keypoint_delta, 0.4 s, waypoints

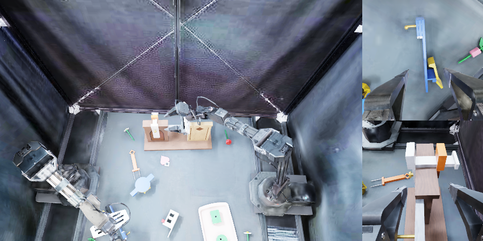R -60 1055 511, -92 38 -4, -4 0 100, 60. L -277 1177 80, 0 100 0, -88 0 -48, 51. Camera 1267, 1 90 44, 100 -1 0

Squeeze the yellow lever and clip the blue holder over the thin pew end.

R500501500500498496500498505 L502523494520500512478500488
